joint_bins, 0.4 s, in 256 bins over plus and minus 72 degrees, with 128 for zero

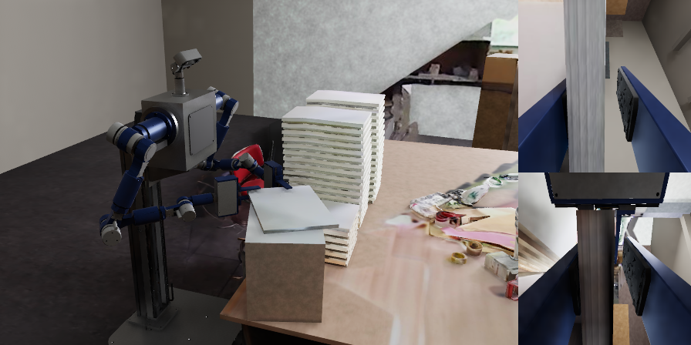R joints -112 74 50 -119 11 3 -104, 322 4 318, 73 68 0, 0 0 100, 24. L joints -66 -98 125 -121 -32 23 -40, 440 51 318, 73 -69 1, 0 0 100, 24. Camera 941 -1680 1054, -32 88 -34, 94 34 0

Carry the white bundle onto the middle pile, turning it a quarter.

128 128 128 129 128 127 128 0 127 128 128 129 127 128 128 0
